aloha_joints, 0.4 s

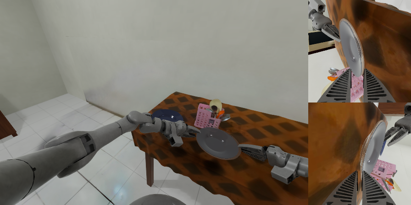R joints -89 -62 10 -63 -81 51 -37, 346 -458 38, 75 51 -41, 17 45 88, 12. L joints 25 17 61 -64 71 -38 -3, 429 -226 64, 24 -87 -44, 18 48 -86, 35. Base. Camera -117 25 603, 86 0 -51, 0 -100 0
[0.428, 0.303, 1.059, -1.113, 1.234, -0.672, -0.044, 0.29, -1.545, -1.088, 0.183, -1.096, -1.418, 0.886, -0.652, 0.10, 0.000, 0.000, 0.000]

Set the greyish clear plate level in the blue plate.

[0.428, 0.302, 1.059, -1.111, 1.234, -0.672, -0.043, 0.30, -1.531, -1.068, 0.169, -1.109, -1.418, 0.871, -0.633, 0.10, 0.000, 0.000, 0.000]
